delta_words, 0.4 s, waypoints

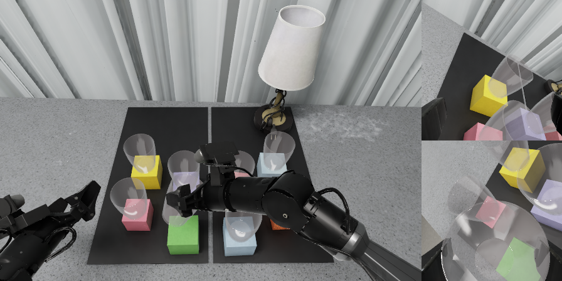R -46 493 263, -71 62 34, 69 51 51, 74. L -268 489 254, 17 32 93, 82 -57 5, 100. Camera 699, 0 77 63, 100 0 0

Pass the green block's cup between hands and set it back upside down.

R right 30 up 40 away 28 tipnear 23 cw 23 tipleft 21 close 6 L right 85 up 48 away 28 tipnear 16 cw 5 tipright 33
